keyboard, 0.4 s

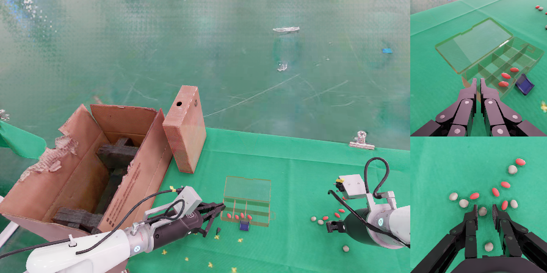R 269 707 265, -1 92 38, 100 0 3, 23. L -40 685 323, 70 52 49, 58 0 -82, 4. Camera 725, -9 75 66, 99 12 0

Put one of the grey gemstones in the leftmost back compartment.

R> f4 w1 x23 L> x1
